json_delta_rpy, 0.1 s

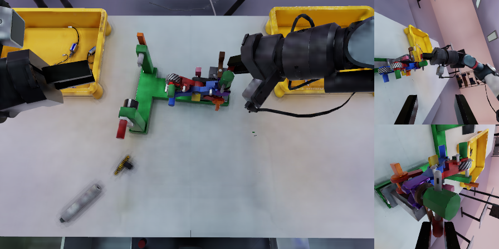R 413 -104 186, 28 69 -66, 24 62 75, 14. L 309 158 323, 37 -90 -22, -31 -34 89, 45. Camera 143 3 602, 29 0 -96, 1 -100 0

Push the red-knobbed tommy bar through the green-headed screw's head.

{"right": {"position": {"x": -1.0, "y": 0.4, "z": 0.0}, "grip": 0.18}, "left": {"grip": 1.00}}
